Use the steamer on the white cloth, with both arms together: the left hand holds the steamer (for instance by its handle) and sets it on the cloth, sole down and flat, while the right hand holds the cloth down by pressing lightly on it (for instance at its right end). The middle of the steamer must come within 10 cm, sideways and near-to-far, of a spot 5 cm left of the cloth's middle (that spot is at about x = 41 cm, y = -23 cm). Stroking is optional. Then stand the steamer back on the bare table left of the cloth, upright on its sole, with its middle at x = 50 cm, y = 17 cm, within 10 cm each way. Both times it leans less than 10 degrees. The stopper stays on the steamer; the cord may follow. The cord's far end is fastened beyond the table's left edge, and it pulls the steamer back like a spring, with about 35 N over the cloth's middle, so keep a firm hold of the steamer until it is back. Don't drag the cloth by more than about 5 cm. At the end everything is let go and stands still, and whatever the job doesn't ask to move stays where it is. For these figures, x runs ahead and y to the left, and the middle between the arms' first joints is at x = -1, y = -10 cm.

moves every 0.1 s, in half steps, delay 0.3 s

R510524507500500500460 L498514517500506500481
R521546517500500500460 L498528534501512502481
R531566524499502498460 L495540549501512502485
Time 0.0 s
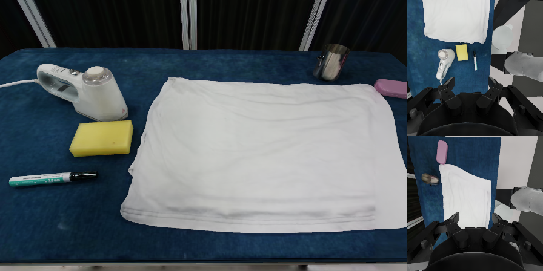C548 R556508308499600502502502400085e557426188 L432514308502600497501496400085e432425193

R531566527499502498460 L496540551500510500494
R528558524500500500460 L494532545502508499500
R528558524500500500460 L494534545502508499500
R531562524500500500460 L495536546501510502500
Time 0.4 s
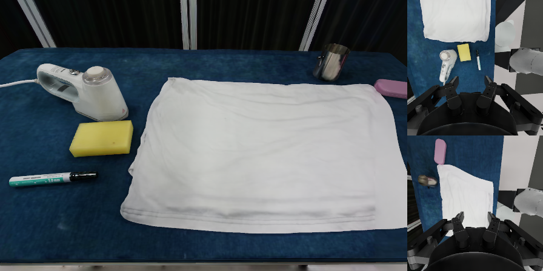C548 R559518311499600501501501400057e557424194 L431519314501600497494497400066e431422201

R528560524500500500468 L495536546501508502500
R530562522500500500478 L497536548501508502500
R530560522499500498488 L495536546502510499500
R528560524 L495536546500510500500
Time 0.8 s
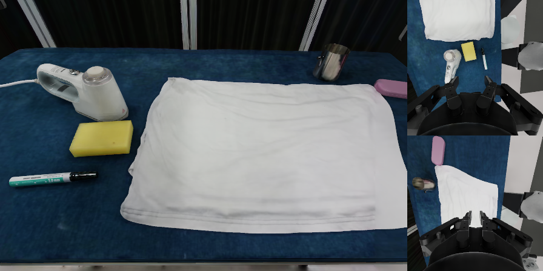C548 R565530315499600501501501400017e557420205 L430527323501600498488498401066e431419213

R528560524 L497536548500508500500
R531560524 L498534547501508502500
R530560522500502500500 L495534546503508500500
R529560525 L494536545502510499500
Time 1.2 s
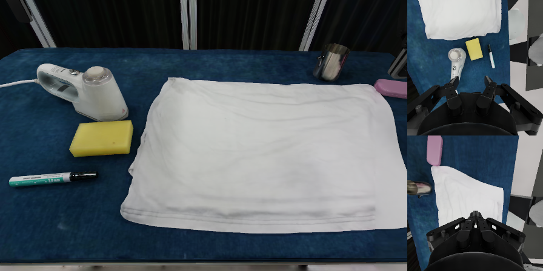C548 R570542319500600500501500400001e558418219 L430534332501600498481498402066e431418226

R528560527 L495538546500510500500
R528558524 L497536545500508500500
R528562524 L497536548501508502500
R525556523 L496532544503508500500
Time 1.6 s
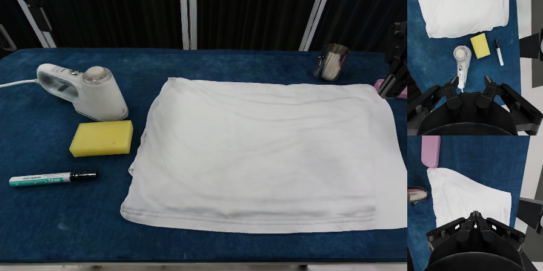C548 R576554324500600500500500400001e560419234 L429541341500600499475499403066e431419239

R524548522 L495530539502508499500
R518536517500502500499 L496522528
R514528512 L497516522
R510524510 L497512520
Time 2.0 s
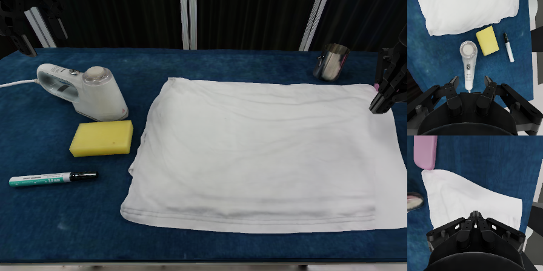C548 R581566328500600500500500400001e562422248 L428548350500600500469500405066e431421250

R510522510 L498514517
R509518508 L499512516
R508516507 L499510511
R506514505 L499508511
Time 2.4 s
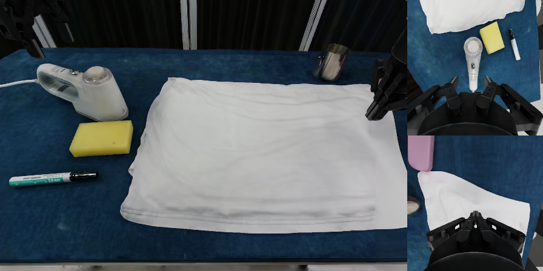C548 R584572330500600500499500400001e563424256 L428551354500600500468500405066e432423256

R506514508 L499510511
R506514508 L500510513
R505512506 L499508508
R502508503 L499504506
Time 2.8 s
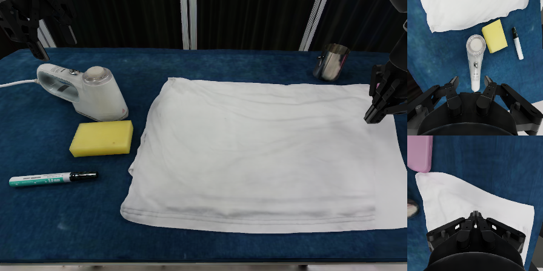C548 R585575331500600500499500400001e563426259 L428553356500600500468500405066e432424258

hold
hold
hold
hold
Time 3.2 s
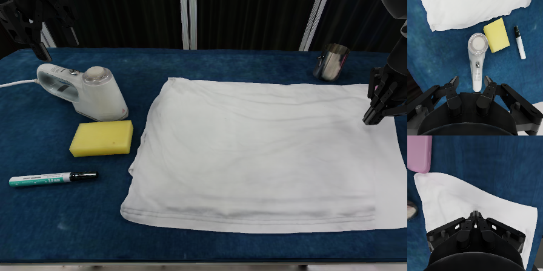C548 R586576332500600500499500400001e564427261 L428554357500600500468500405066e432425260

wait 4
R500504500 L501506484
R500510500 L501512469
R500514500 L502530466
R500512500 L500538477501498502500
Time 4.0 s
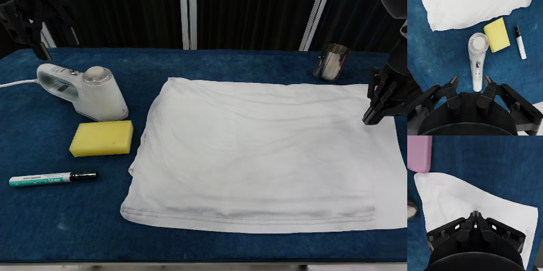C548 R586577332500600500499500400001e564427261 L427555357500600500468500405066e432425260

R500506500 L501536492
R500506500 L500530497
R500508500 L500522500
R500508500 L500520500
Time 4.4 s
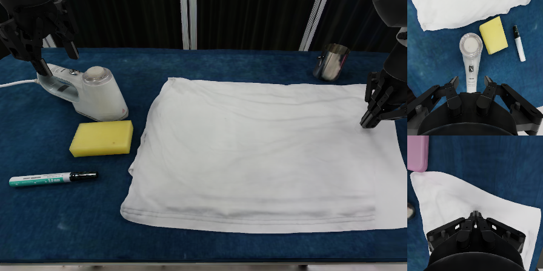C548 R586579332500600500499500400001e564428263 L428561352500600500469500405066e432425260

R501506502 L500518500
R501504502 L500512500
R500504500 L500506500
R500506500 L500504500500500500460
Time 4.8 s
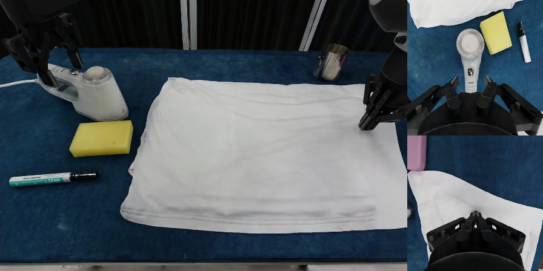C548 R586580332500600500499500400001e564429265 L428566352500600500469500405066e432427264

R500508500 L500500500500500500460
R500510500 L500498500500500500460
R500510500 L500500500500500500460
R500508500 L500500500500500500460
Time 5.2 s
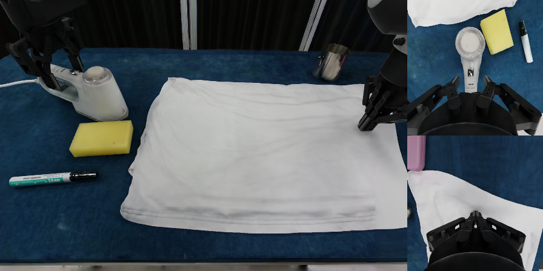C548 R586581332500600500499500400001e564429265 L428567352500600500469500405057e432427265

R500510500 L502500499500500500466
R500508500 L500500497500500500469
R500506500 L500500497500500500469
R500506500 L500500497500500500469
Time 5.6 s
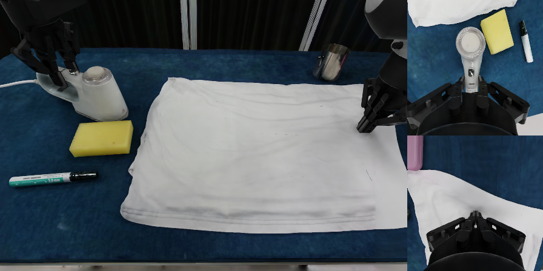C548 R586583332500600500499500400001e565430266 L428567352500600500469500405031e432427265

R500504500
R500504500
R500504500
R500504500
R500504500
R500504500 L503476498
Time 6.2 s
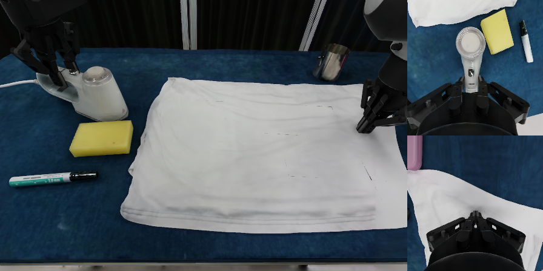C548 R586583332500600500499500400001e565430267 L428567352500600500469500405031e432427264

R500504500 L504452499
R500504500 L510414503
R500504500 L509394506
R500504500 L521390501500498500490
R500504500 L530392500500496500490
R500504500 L555402496
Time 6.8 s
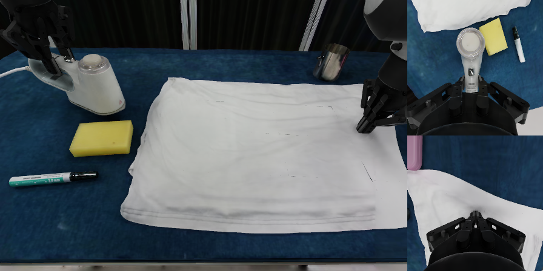C548 R586583332500600500499500400001e565430267 L429556352500600500469500405031e432424257

R500504500 L574408494500496500490
R500504500 L582436492
R500504500 L581456494
R500504500 L578468493500498497490
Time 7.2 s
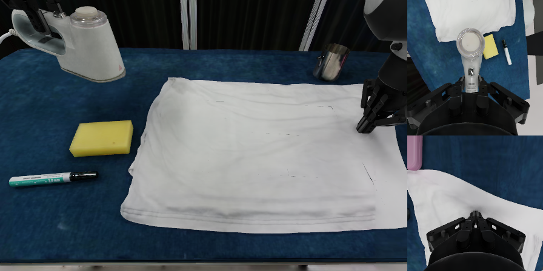C548 R586583332500600500499500400001e565430267 L436537350500600500471500404031e432420245

R500504500 L554474499
R500504500 L559476498
R500504500 L580478496503498498490
R500504500 L608478490
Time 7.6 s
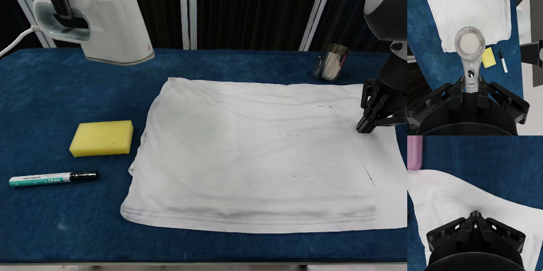C548 R586583332500600500499500400001e565430267 L448531348499600499473499404031e434419241

R500504500 L582476495
R500504500 L572480498
R500504500 L566488497502498496490
R500504500 L594494491501498494490
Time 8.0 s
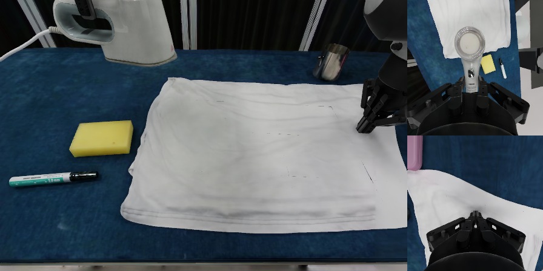C548 R586583332500600500499500400001e565430267 L459530346499600499474499404031e435419240

R500504500 L575490496
R500504500 L566490500502498496490
R500504500 L572492498
R499506498 L602500492502498496490
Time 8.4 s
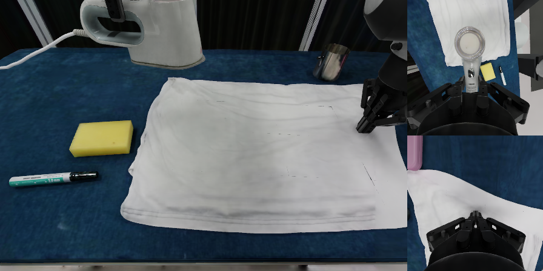C548 R586583332500600500499500400001e565430267 L470531344500600499474498403031e437419241

R499506498 L578494496
R499504498 L567494502
R499504498 L574496498504498495490
R499504498 L604506491
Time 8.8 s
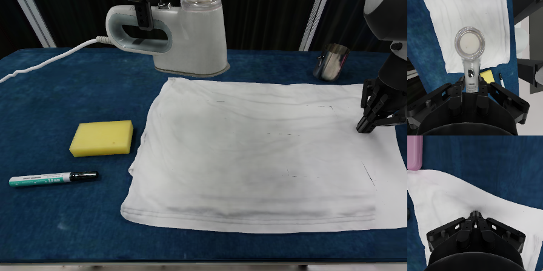C548 R586583332500600500499500400001e565430267 L481533342500600498476498403031e439420243

R499504498 L585498495
R499504498 L573494500504498495490
R499504498 L579498498504496495490
R499504498 L605512490504498495490
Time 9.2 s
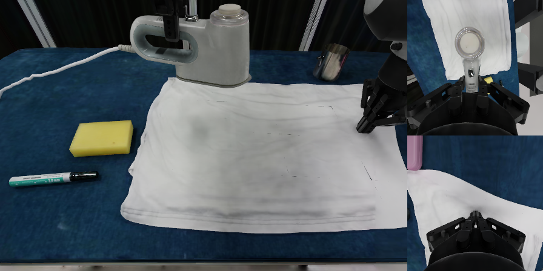C548 R586583332500600500499500400001e565430267 L491537340500600498477498403031e442421246

R499504498 L589504495504500495490
R499504498 L576502500502498493490
R499504498 L577506499502496493490
R499504498 L603524489502498493490
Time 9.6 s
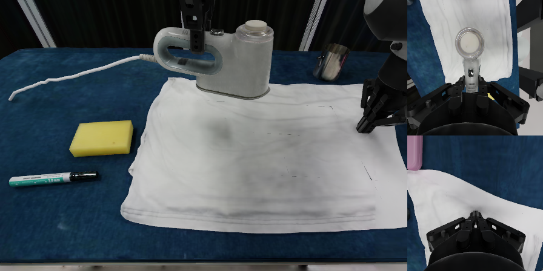C548 R586583332500600500499500400001e565430267 L500542338499600498478498402031e445423250

R499504498 L588512493505500494490
R499504498 L572514498504498492490
R499504498 L566522500504498492490
R499504498 L581544494502498493490
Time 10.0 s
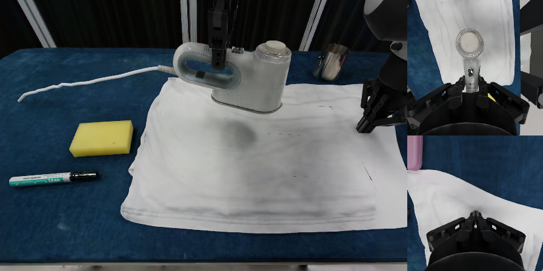C548 R586583332500600500499500400001e565430267 L508548337499600497480497402031e448425256

R499504498 L575528496504498492490
R499504498 L561510501504498492490
R499504498 L548506503504498492490
R499504498 L549520498504500492490
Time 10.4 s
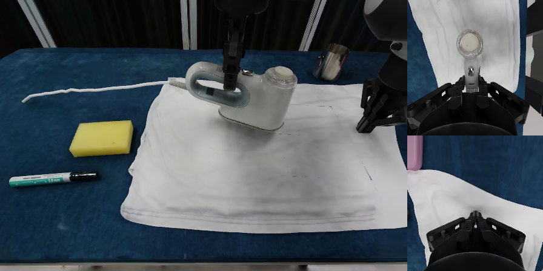C548 R586583332500600500499500400001e565430267 L514558336499600497481497402031e451428261

R499504498 L550522499504500492490
R499504498 L546504500504498492490
R499504498 L539500498504498495490
R499504498 L534504502504500495490
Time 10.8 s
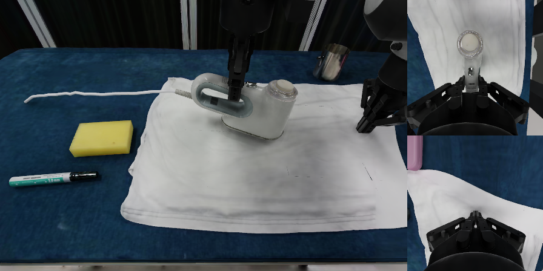C548 R586583332500600500499500400001e565430267 L515563336500600498482498402031e453431265

R499504498 L530506502504500495490
R499504498 L527506502502500493490
R499504498 L526506501502500493490
R499504498 L523506500502500493490
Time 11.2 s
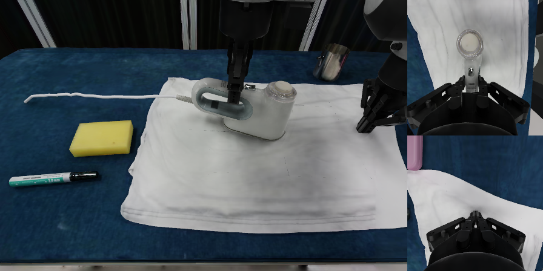C548 R586583332500600500499500400001e565430267 L515565336500600498482498402031e454431266

R499504498 L526502501
R499504498 L528500501
R499504498 L528498501
R499504498 L528498501
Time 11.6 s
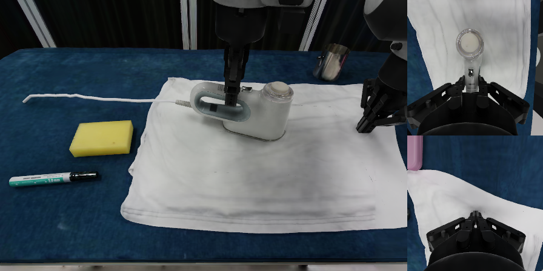C548 R586583332500600500499500400001e565430267 L514566337501600499482499402031e454432266

R499504498 L528498501
R499504498 L530498500
R499504498 L530498500
R499504498 L530498500
R499504498 L526474501
R499504498 L523450500
R499506498 L507426502
R499506498 L495422504
R499506498 L500434503
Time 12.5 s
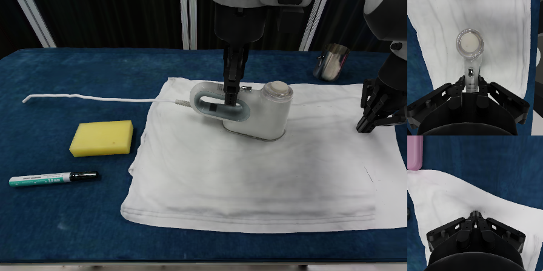C548 R586583332500600500499500400001e565430267 L514565337501600499482499402031e453431265

R499504498 L491452504502500496490
R499504498 L476464505
R499504498 L460468510
R499504498 L484472509
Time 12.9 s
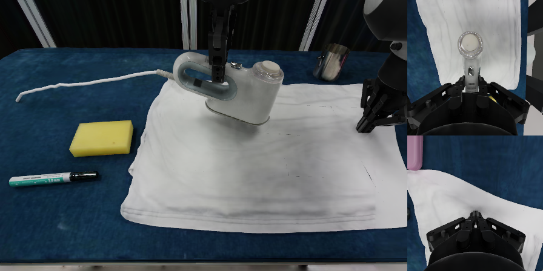C548 R586583332500600500499500400001e565430267 L507553338500600499483499402031e448426258

R499494498 L488480507
R499486498 L479488506
R499476498 L453488514
R500480497 L473484513
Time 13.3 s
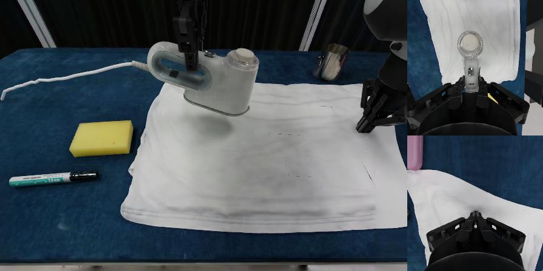C548 R586583332500600500499500400001e565430267 L496550340500600499483499401031e444424254

R501470494499500498540 L480486510
R501462494499500498540 L472488509
R499446496499500498540 L442488517
R499464496499500498540 L463488514
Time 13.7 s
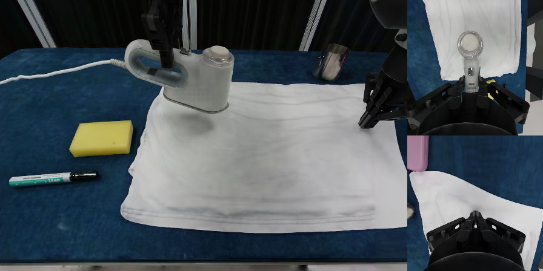C548 R586579332499600500499500400003e564428263 L486550341501600499483499402031e442423252

R501466494499500498540 L473490511
R499460496500500500540 L467490513502502499490
R500438497500500500540 L436490519
R501456494498500501534 L457490513
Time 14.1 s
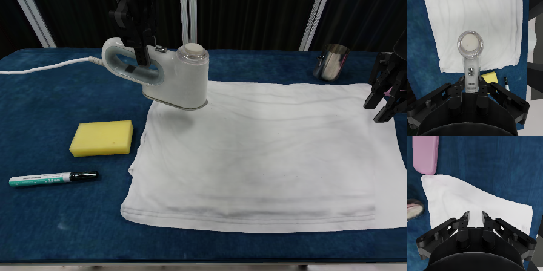C548 R586571332500600500500500400037e563424256 L475549343501600499483499402031e440422251

R500476493497500500525 L467492510
R499482496499500498515 L460492513
R500468500499500498506 L429490519
R500472497 L448490515
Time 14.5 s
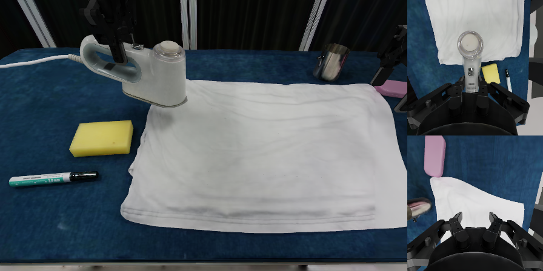C548 R586563332499600500500500400075e563422249 L465549345501600499482499402031e438422250

R502490496 L463492511
R502502496 L457492513501500502490
L426492519
L447492516
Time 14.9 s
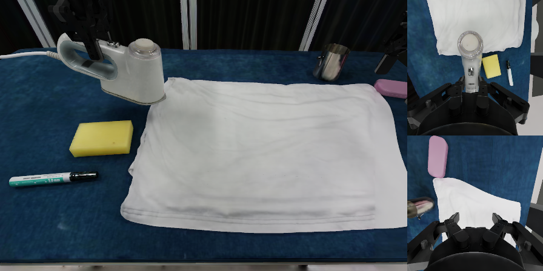C548 R586558332499600500500500400085e562421246 L454549347501600499482499402031e435421250

L460496513
L455500514
L430500521
L453496518
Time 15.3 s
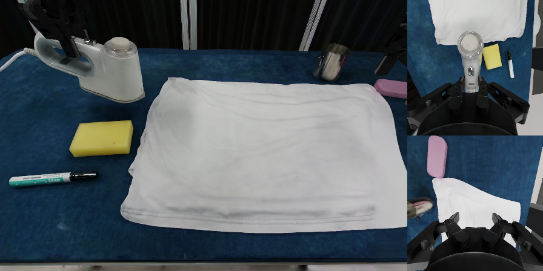C548 R586559332500600500500500400085e562421246 L442549349501600499482499402031e433422251

L471512515
L469530516
L462528516
L470528513
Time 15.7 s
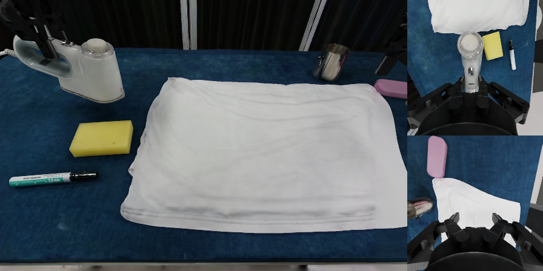C548 R586558332500600500500500400085e562421246 L431551350500600499482499402031e432422253

L491526512
L494536509
L492536509
L496520508
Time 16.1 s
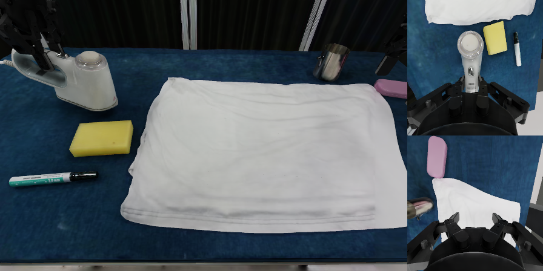C548 R586558332500600500500500400085e562421246 L426558352501600499482499402031e430424258

L500512507
L500514507
L499514506
L501506504
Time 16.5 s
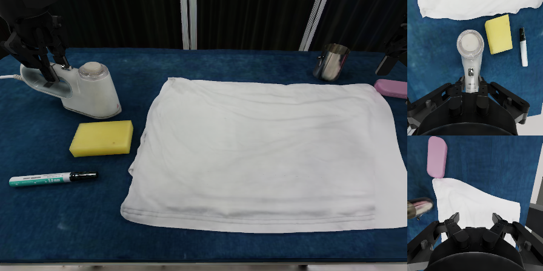C548 R586558332500600500500500400085e562421246 L424564352501600499482499402031e430426263

L501504504
L501504504
L501502504
L501502504501500502535
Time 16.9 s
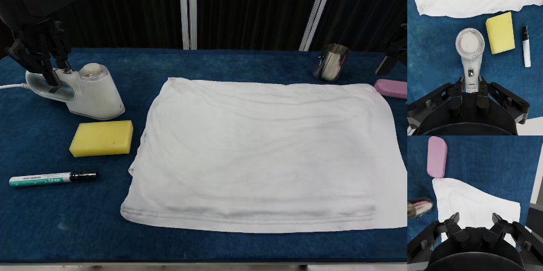C548 R586558332500600500500500400085e562421246 L424566352501600499482499402031e430427264

L501502504501500502535
L501500504501500502535
L499498506501500502526
L498488504501500502517
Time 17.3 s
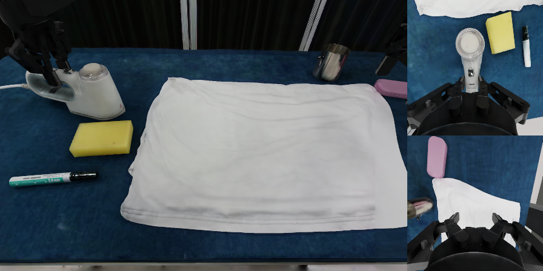C548 R586558332500600500500500400085e562421246 L424567352501600499482499402035e430427265

L498480504501500502509
L498456501
L498440501
L498436501
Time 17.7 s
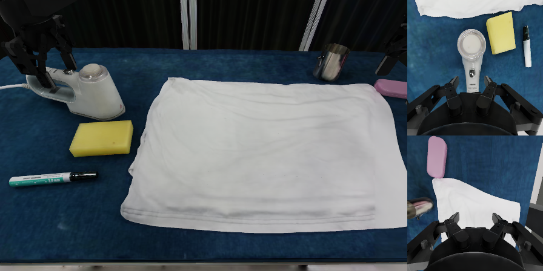C548 R586558332500600500500500400085e562421246 L425566352500600500482500402066e430427264

L497448502
L497464502
L498468504
L498472501
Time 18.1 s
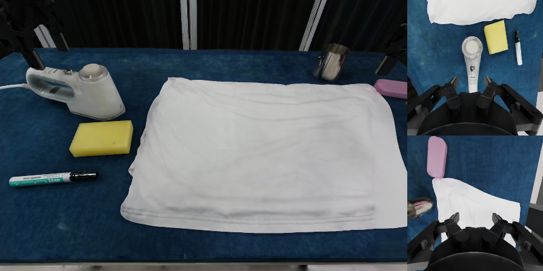C548 R586558332500600500500500400085e562421246 L425555352500600500482500402066e430424257

L498476501
L498484501
L498484504
L500482503
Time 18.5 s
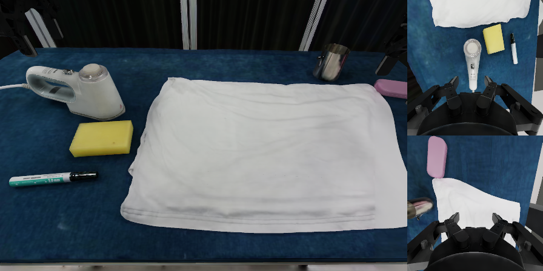C548 R586558332500600500500500400085e562421246 L425549352500600500482500402066e431422253

L500482503
L498484501
L497490502
L497496502
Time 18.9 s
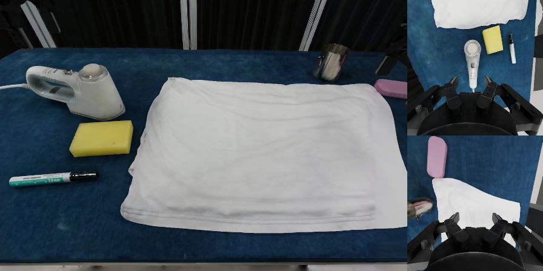C548 R586558332500600500500500400085e562421246 L425546352500600500482500402066e431422251

L497498502
hold
hold
hold
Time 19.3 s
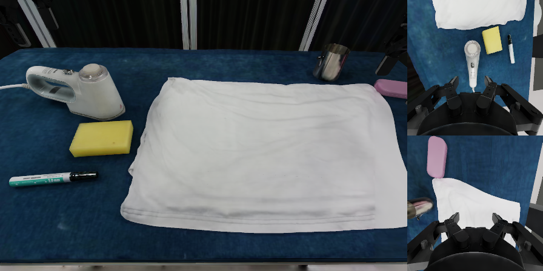C548 R586558332500600500500500400085e562421246 L425544352500600500482500402066e431421250

hold
hold
hold
hold
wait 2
